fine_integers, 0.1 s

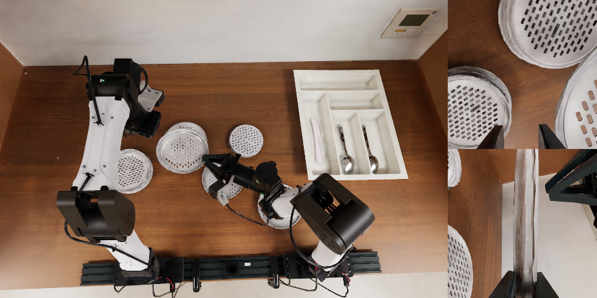R 295 73 167, 45 89 -2, 21 -8 97, 12. L 372 232 209, 8 -9 -99, -32 -94 6, 22. Camera 35 45 931, 36 -3 -93, -3 -100 2
29540,7259,16746,7229,20043,20731,1188,37174,23206,20884,30248,-5016,1363,2178

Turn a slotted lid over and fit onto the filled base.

29083,5154,15639,13239,20908,23168,0,37316,24671,21860,30644,-5054,1851,2202
